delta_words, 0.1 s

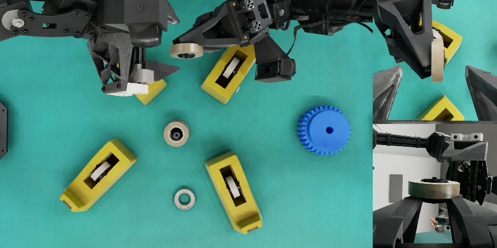R 1 510 132, -81 -39 -44, 45 -89 -5, 22. L -23 480 121, 67 74 0, 1 -2 -100, 61. Camera 722, 0 100 2, 100 0 0

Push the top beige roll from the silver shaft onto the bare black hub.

R right 2 up 12 away 1 tipaway 1 tipleft 1 close 22 L right 2 down 4 near 1 tipaway 0 close 4
